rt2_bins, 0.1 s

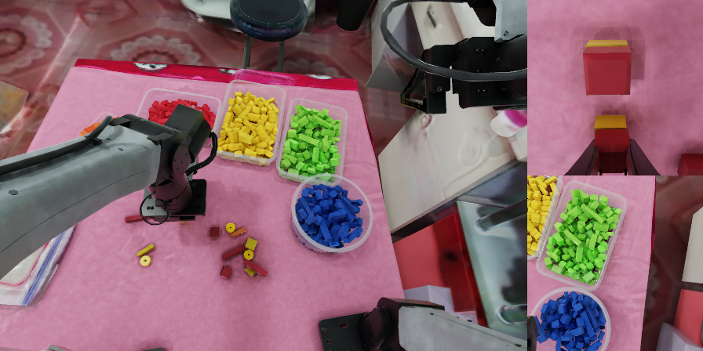R 280 -277 313, 48 -1 -88, -1 -100 0, 98. L 255 95 32, -1 0 -100, -9 -100 0, 17. Camera 66 12 560, 43 -15 -89, -14 -99 9

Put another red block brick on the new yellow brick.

0 128 128 128 128 128 128 0 129 128 130 128 128 128 164
